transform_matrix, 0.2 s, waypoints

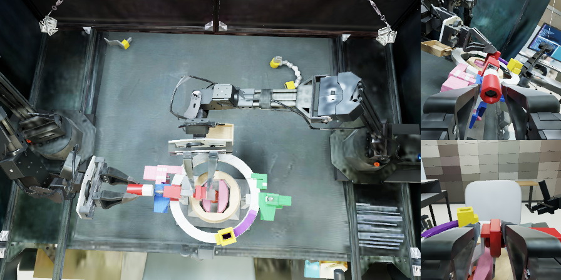R -160 18 262, -100 -6 3, -6 100 -4, 24. L -168 176 238, -1 -100 -1, -91 0 40, 27. Camera -254 -10 1008, 27 1 -96, 4 -100 0
right matrix: 0.033 -0.057 -0.998 -0.160 0.039 0.998 -0.056 0.018 0.999 -0.038 0.035 0.262; gripper: 0.024
left matrix: 0.405 -0.914 -0.009 -0.168 -0.012 0.004 -1.000 0.176 0.914 0.405 -0.010 0.238; gripper: 0.027

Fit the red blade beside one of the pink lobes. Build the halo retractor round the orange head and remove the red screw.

right matrix: 0.038 -0.056 -0.998 -0.160 0.035 0.998 -0.055 0.024 0.999 -0.033 0.040 0.262; gripper: 0.000
left matrix: 0.405 -0.914 -0.001 -0.167 -0.003 0.000 -1.000 0.176 0.914 0.405 -0.003 0.238; gripper: 0.000
